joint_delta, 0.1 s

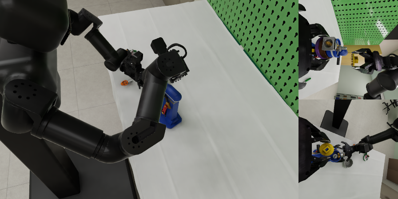R joints -62 -26 63 -100 -4 48 80, 450 22 271, -15 47 -87, 96 30 0, 48. L joints -38 47 -89 -81 55 -39 -9, 473 66 165, 56 -83 1, -83 -56 1, 72. Camera 242 -662 1050, 14 60 -79, 97 -23 0

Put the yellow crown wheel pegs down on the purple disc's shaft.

R480536508546503486508488 L500500500500500500500488
